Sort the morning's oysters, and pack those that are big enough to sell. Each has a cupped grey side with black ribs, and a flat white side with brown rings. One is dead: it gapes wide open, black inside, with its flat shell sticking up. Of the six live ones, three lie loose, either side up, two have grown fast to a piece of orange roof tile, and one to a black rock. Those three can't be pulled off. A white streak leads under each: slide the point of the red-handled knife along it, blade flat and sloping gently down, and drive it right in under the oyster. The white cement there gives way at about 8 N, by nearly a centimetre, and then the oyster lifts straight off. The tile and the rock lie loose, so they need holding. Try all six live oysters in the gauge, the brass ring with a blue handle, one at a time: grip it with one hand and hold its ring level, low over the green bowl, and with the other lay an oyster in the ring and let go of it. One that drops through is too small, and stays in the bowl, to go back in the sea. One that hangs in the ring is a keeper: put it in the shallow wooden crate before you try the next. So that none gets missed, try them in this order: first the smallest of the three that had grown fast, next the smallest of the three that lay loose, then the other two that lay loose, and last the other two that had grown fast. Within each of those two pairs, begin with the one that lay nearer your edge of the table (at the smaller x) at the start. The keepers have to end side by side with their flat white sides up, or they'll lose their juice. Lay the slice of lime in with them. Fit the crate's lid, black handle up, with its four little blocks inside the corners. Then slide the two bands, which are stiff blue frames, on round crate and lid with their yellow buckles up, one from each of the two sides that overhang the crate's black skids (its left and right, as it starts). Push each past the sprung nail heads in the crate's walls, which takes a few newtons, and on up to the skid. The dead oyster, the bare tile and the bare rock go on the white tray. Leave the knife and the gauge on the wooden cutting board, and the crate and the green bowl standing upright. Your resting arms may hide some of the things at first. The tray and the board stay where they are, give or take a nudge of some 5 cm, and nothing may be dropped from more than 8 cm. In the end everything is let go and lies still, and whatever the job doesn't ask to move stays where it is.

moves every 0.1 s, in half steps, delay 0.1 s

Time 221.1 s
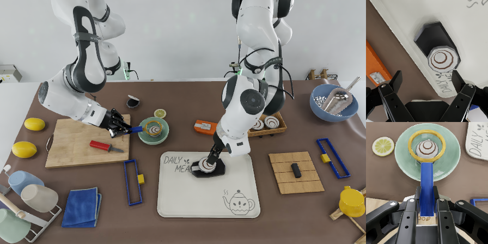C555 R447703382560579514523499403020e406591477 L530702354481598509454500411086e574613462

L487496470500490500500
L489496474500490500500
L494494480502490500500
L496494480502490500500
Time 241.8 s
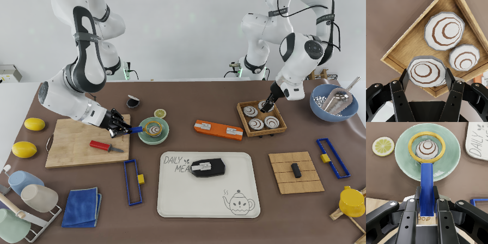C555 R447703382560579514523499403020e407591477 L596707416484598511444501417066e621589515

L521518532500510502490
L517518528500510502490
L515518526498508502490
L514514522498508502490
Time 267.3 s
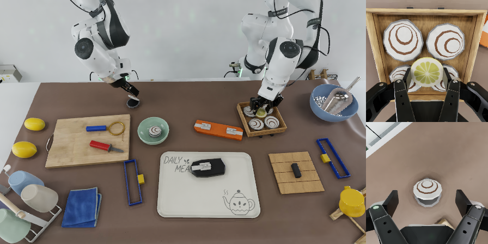C555 R442702434524592532579500439085e391587516 L591713412499600500401499483057e616588512

L514508480
L514506480
L514502480
L512502480
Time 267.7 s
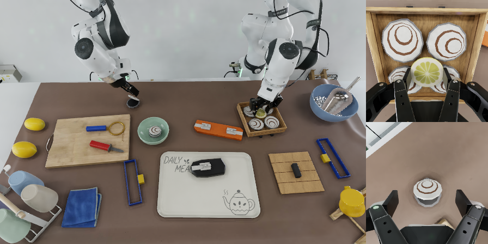C555 R442702434524592532579500439085e391587516 L591714412499600500401499483057e616588512

L512500480
L512500480
L512500482
L508500486
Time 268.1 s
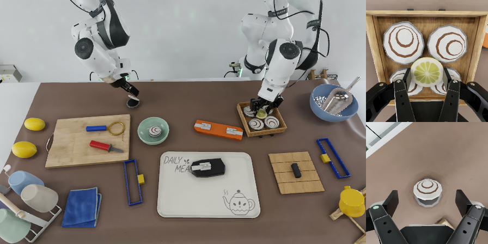C555 R442702434524592532579500439085e391587516 L592715411499600499401499484057e615588511

L504498490
L500496492
L498496494
L498498498
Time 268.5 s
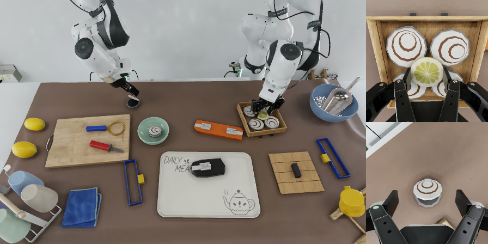C555 R442702434524592532579500439085e391587516 L593715410500600499401500485057e615588511

hold
hold
hold
hold
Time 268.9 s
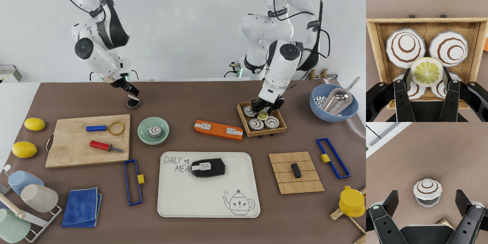C555 R442702434524592532579500439085e391587516 L593715410500600499401500485057e615588510

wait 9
L498498500500500502514
L498498500500500502512
L498498500500500502512
L498498500500500502507
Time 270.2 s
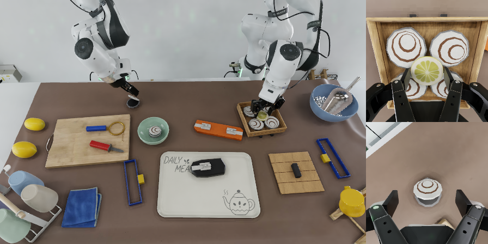C555 R442702434524592532579500439085e391587516 L593715410500600499401500485066e615588510

hold
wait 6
R502522500 L498476502502498502500
R502546500500502500500 L498454502
R502572500 L482444496504486502516
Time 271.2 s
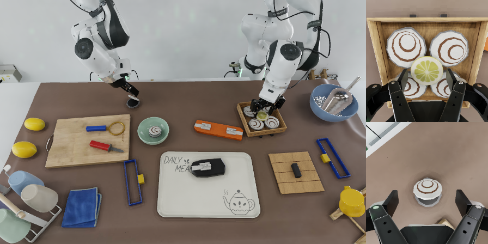C555 R442703434525592531579500438085e391587515 L593714410500600500401500484069e615588511

R504590498 L464442491506476502516
R504594496 L446460489508464502516
R506594494 L436478487512456502500
R506576492 L432494485514452502500
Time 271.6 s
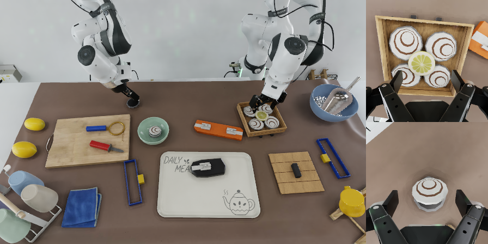C555 R441715435526592530577499437085e394586511 L588704409497600503404497471086e615588512

R506558492 L432506479516448502500
R508536492 L431516472518446502500
R508522492 L427520470518444502500
R508512492 L421524466518444502500
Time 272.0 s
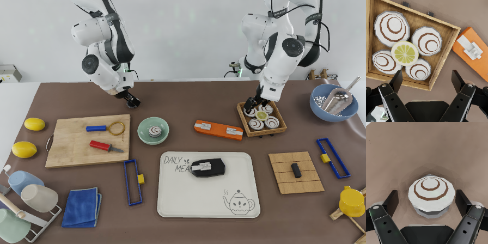C555 R441721435525592531577500437085e396586506 L580703407491599507413496450086e612588508

R508508492 L415524466518444502500
R508508492 L411526466516444504500
R508508492 L407526466516444506500
R506508492 L407526466514444506500
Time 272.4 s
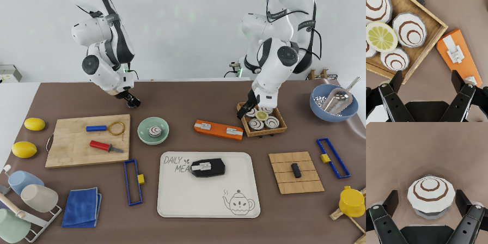C555 R441721435525592531578500437085e397586505 L568704404483598512430497429086e607588501

R504508492 L409528464512444506500
R502506492 L435526469508458504500
R502502494 L441526471506462504500
L445526471506464504500
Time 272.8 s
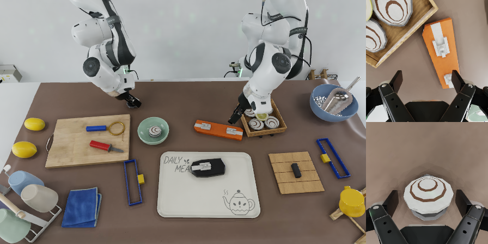C555 R442722434525592532579500438085e398586503 L555706400474596513450498413086e603589495

L447524473504464504500
L454524477504472500500
R500496504 L460524479502476500500
R500498504 L462522481502478500500
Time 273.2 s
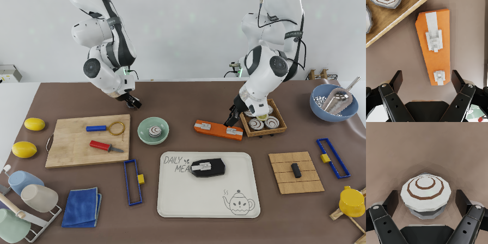C555 R442722434524592532579500438085e398586502 L550706398470595512461499408086e601590493

R500498504 L466522481502478500500
R500498504 L468522481502480500500
R500498504 L470524483500482500500
R500498504 L470524483500482498500
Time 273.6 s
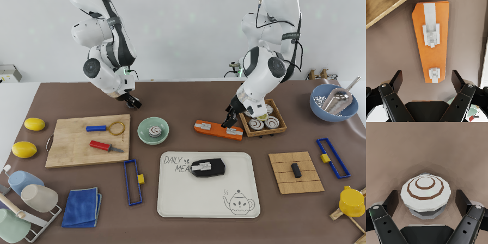C555 R442722434524592532579500438085e398586502 L545706397467594510469499405086e600590492

R500498504 L470524483500482498500
R500498504 L476524485502484498500
R500498504 L480522488502488498500
R500498504 L486522488500490498500
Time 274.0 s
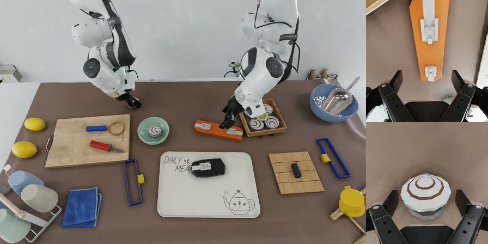C555 R442722434525592532579500438085e398586502 L543707396466593509473499404086e599590491

R500498504 L488520490500492496500
R500498504 L490520490500492496500
R500498504 L490520490500492496500
R500498504 L490520492500494496500
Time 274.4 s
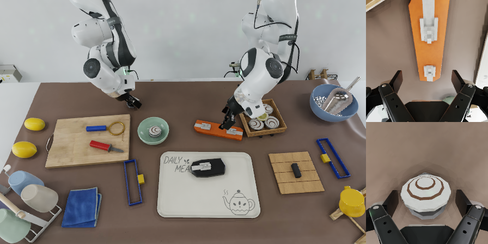C555 R442722434525592532579500438085e398586502 L543707396466594508475499403086e599591491

L492514494
L496508496
hold
L504496498
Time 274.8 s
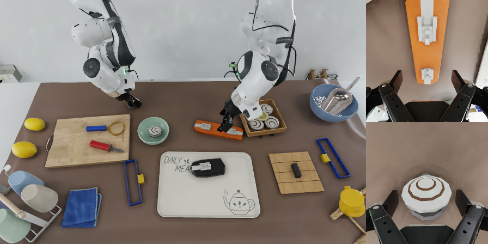C555 R442722434525592532579500438085e398586502 L541710395467594508477500403086e597591489

L504496500
L504496502
L506498504
L506498504
L506498504
L506498504
L504498504
L504498504
L504498504
L504498504
L504498504
L504498504
L504498504
L504500504
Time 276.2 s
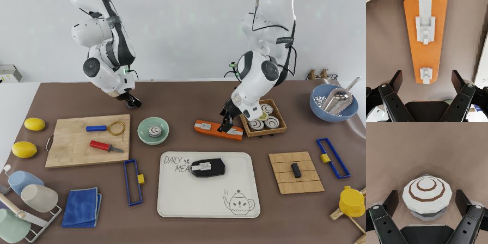C555 R442722434525592532579500438085e398586503 L541709394467594507477499403086e597591489

L504500504
L502500504
hold
hold
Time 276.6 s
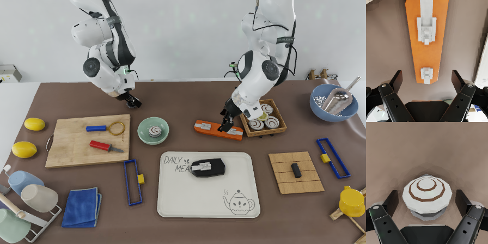C555 R442722434525592532579500438085e398586503 L542709395467594507477500403086e597591489

hold
hold
R500500498500500500460
R500500498500500500460
R500500498500500500460
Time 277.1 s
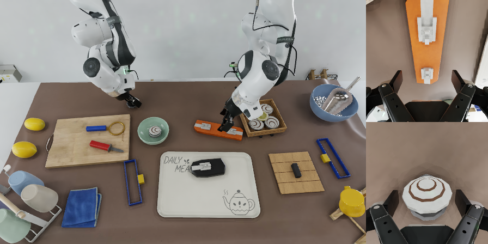C555 R442722434525592532579500438066e398586503 L542709395467594507477500403086e597591489

R500500498500500500460
R500500498500500500460
R500500498500500500460
R500500498500500500460
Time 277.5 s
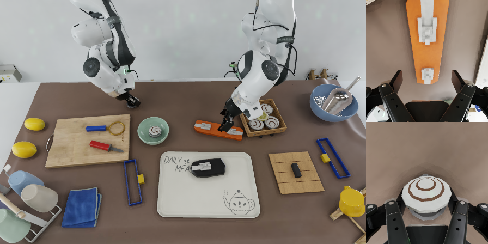C555 R442722434525592532579500438060e397586503 L542709395467594508477500403086e597591489

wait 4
R500474498 L498522500
R500448498 L496544502
R506424486500502500490 L496560500
R511404476498504500490 L494572496
R509410474 L490568490
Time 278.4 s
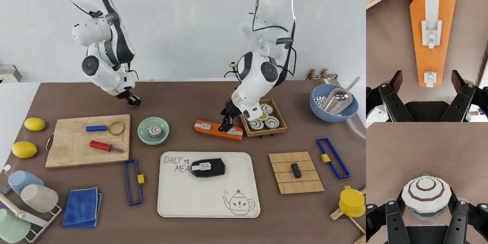C555 R445715432527591532578499437060e396586505 L543714397468594509476501403086e596592488

R513426460498504504490 L486556488
R519442446500504506490 L486542486496498506500
R525454433500504508490 L486534486496498506500
R519472446502502508490 L486526486496498506500
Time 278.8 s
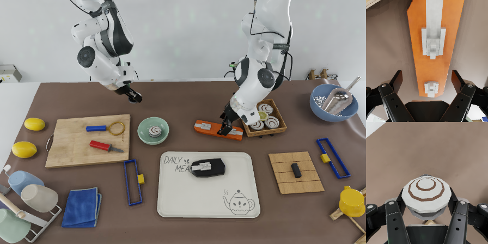C555 R448705427530591529576496435060e395586507 L543719397469595509476502403086e594593486

R525488439504500508490 L488520488496498506500
R532500431504500508490 L488518488496498506500
R542502419506502508490 L488516488496498504500
R540504431506502506490 L488516488
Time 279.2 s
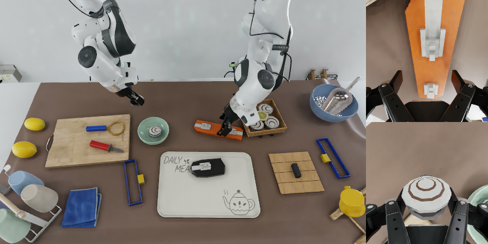C555 R453701417529592528575497434060e399586501 L543720396468594509476501403086e594593485

R546504427506502504490 L488516488
R550506423506504504490 L490516492
R554502417506504504490 L494512494
R544504431506504504490 L498506496
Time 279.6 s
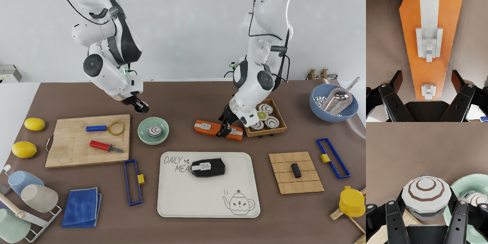C555 R459701407528592528574498433060e405587491 L541722395467594507477500403086e593593484

R546504427504504502490
R548506423 L498496498
R552502417504504502490 L498494498
R544504431504504502490 L498494500
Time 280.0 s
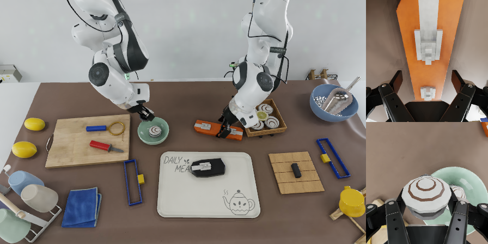C555 R465701398529592527573498431060e410589483 L541722395467594507477499403086e593594483

R544506427506504504490 L498494500
R546506421506504504490 L498494500
R550504413504504502490 L498494500
R544506425 L498496500
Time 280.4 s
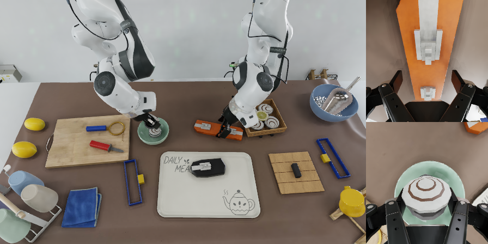C555 R472700388529592527572498430060e415593475 L541722395467594507477499403086e593594483

R544508423 L498496500
R544508421504504504490
R548504413504506504490
R540504425504504502490
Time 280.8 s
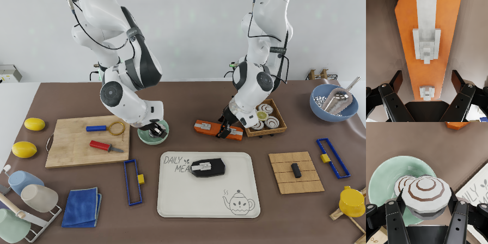C555 R479700378529592527571498429060e420598467 L541722395467594507477499403086e593594483

R540510421504504502490
R542516417504506502490
R546518409504506502490
R538518423504506502490
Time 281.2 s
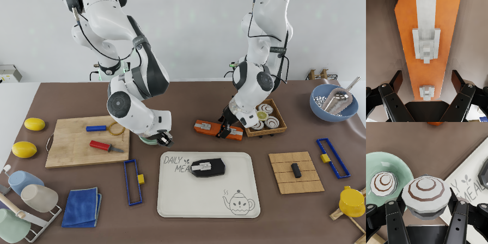C555 R486700366530592526569498428060e425606458 L541722395467594507477499403086e593594483

R536532423504504502490
R536542423504504502490
R536548423504504502490
R529558433
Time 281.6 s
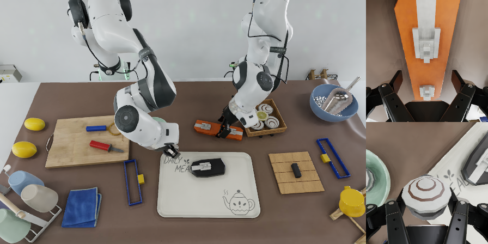C555 R492704357530592526568499427060e429616449 L541722395467594507477499403086e593594484

R523562446
R515558460
R509546470
R502536478
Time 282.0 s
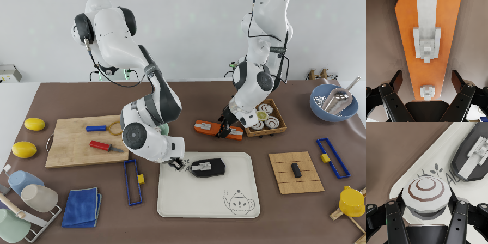C555 R495712352530592527568500426060e432624443 L541722395467594507477499403086e593594484

R500528484
R498524488
R496518490
R496520490
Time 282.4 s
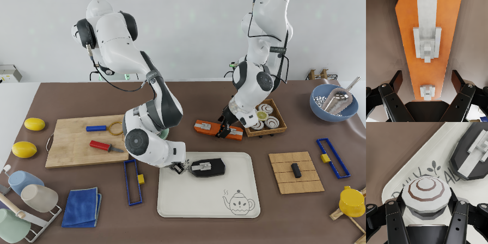C555 R496716350529592527568500426060e432628441 L541722395467594507477499403086e593594484

R496522490
R498522488
R498524488
R498524488
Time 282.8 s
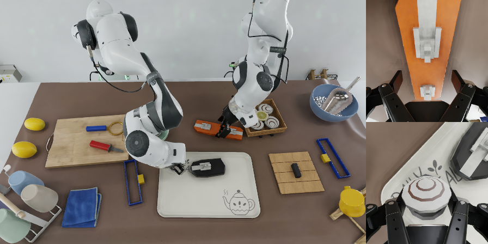C555 R496717351529591528568501426060e432628441 L541722395467594507477499403086e593594484

R498520488
R496516488
R496512488
R496510488
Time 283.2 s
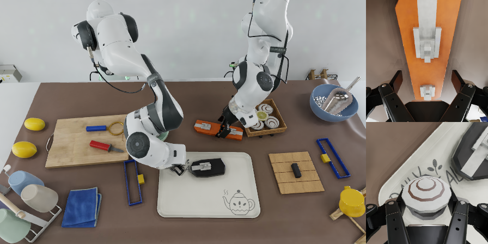C555 R496719351529591528568501426060e433629441 L541722395467594507477499403086e593594484

R496510488
R496510488
R498510490
R498506492
R500504494
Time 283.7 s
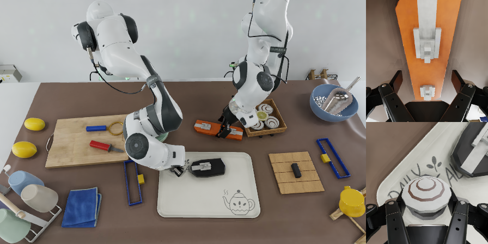C555 R495720350529591528567501426060e432630440 L541722395467594507477499403086e593594484

hold
hold
hold
hold
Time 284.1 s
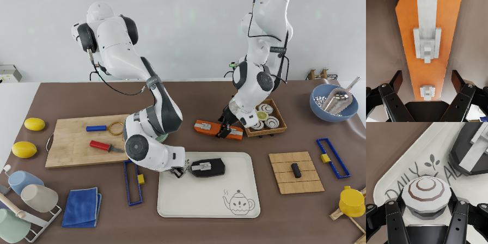C555 R495720349530592527567500426060e432631440 L541722395467594507477499403086e593594484

hold
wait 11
R500500502500500500518 L500500500500500500460
R500500502500500500518 L500500500500500500460
R500500502500500500518 L500500500500500500460
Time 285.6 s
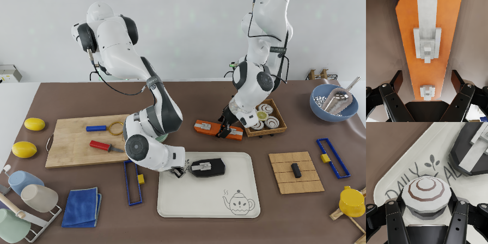C555 R496720349530592527567500426066e432631440 L541722395467594507477499403068e593594484

R500500502500500500513 L500500500500500500460
L500500500500500500460
L500500500500500500460
L500500500500500500460
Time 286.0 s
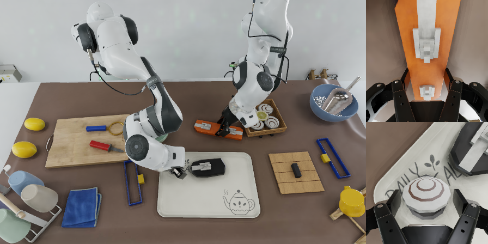C555 R496720349530592527567500426078e432631440 L541722395467594507477499403062e593593484

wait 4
R500474502 L502478500
R500450502 L502454500500498500490
R498420502496502504500 L500414490500490500490
R496400500494504508500 L502380478498484500490
R480412494486508518478 L503378456498480498490
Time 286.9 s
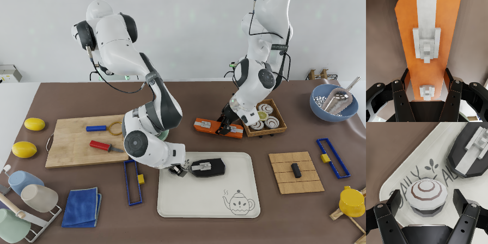C555 R496712349531591526566500425078e432627442 L541715395465594507482500402062e595592487

R464432487479512526478 L503388438498480498490
R458462487479510528478 L503420438498484496490
R458484489479512530495 L502452420498484496490
R458496487477512532500 L500474406498484494490
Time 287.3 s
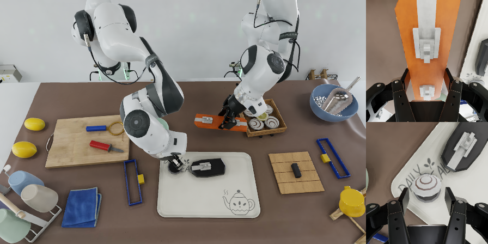C555 R493702348523596518561500421056e432621446 L540699389463593502493499400062e598591490

R458500487477514532500 L500486394500484494490
R458498487477514534500 L501502382500484492490
R456494487477514534500 L499514374500486492490
R456492485477512534500 L499520370500486494490
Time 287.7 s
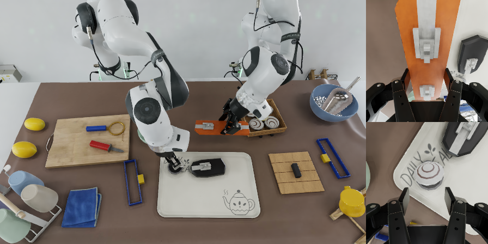C555 R489702346510599508555501416056e434618450 L540697377464593498502499400062e595593485

R464492487481508526500 L498520398502490494490
R462492487481508526500 L496518398502490496490
R458492483481510528500 L494516396502488498490
R454492481479512532500 L493516384500486500490
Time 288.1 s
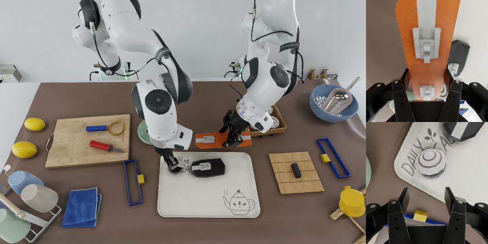C555 R485701345499600501550501413056e436616453 L540699365466594497508499400062e590597476

R464492485483508524500 L494514404500490502490
R464492483483508526500 L494518400500490502490
R458490481481508528500 L494520396502488502490
R452490477479510532500 L493520386502486500490
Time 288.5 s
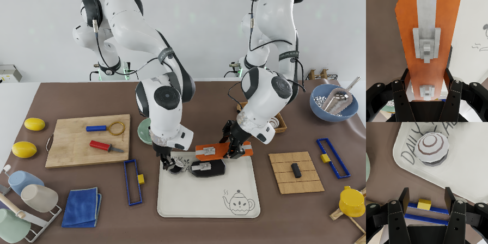C555 R480701344488599495544501410056e438615455 L540700353466594494514499401062e587603468

R464492481483506526500 L494518406502490500490
R466492481485508528500 L492524400500488500490
R462494477483508530500 L492528396500486502490
R457494475483510536500 L495532386500482502490
